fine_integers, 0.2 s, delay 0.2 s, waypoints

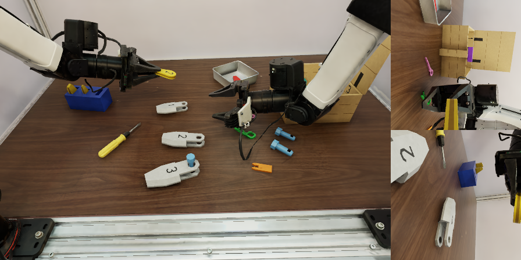R 317 -36 70, 22 95 -21, 25 15 96, 54. L 377 121 143, 25 -93 -26, 4 -26 96, 10. Camera -215 10 454, 75 1 -66, -1 -100 -3
31736,-3640,7045,5365,23738,19731,5410,37705,12099,14254,18295,2097,2000,979

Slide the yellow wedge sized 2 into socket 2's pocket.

33270,-3089,11814,3340,21661,20644,5384,36386,9747,14526,16278,1807,2100,0
